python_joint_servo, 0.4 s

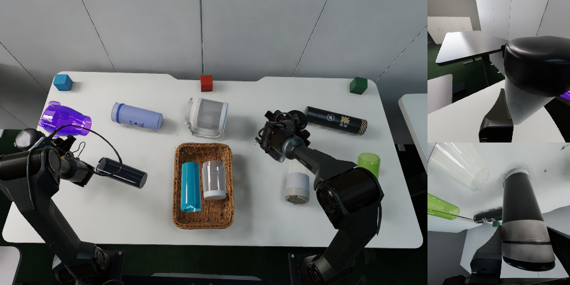R joints 25 110 -67 -63 50 -70, 433 -276 146, 51 -49 -70, 70 72 0, 77. L joints 15 120 -37 -49 -62 8, 344 552 105, 47 81 -36, 86 -50 -1, 65. Camera 5 1 923, 42 -2 -91, 1 -100 2
right.servo_j([0.444, 1.919, -1.165, -1.099, 0.873, -1.222])
right.gripper.move(0.077)
left.servo_j([0.257, 2.086, -0.644, -0.851, -1.084, 0.131])
left.gripper.move(0.065)

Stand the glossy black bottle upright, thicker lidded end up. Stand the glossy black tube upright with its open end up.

right.servo_j([0.444, 1.932, -1.152, -1.110, 0.860, -1.201])
right.gripper.move(0.036)
left.servo_j([0.255, 2.112, -0.663, -0.841, -1.092, 0.118])
left.gripper.move(0.024)
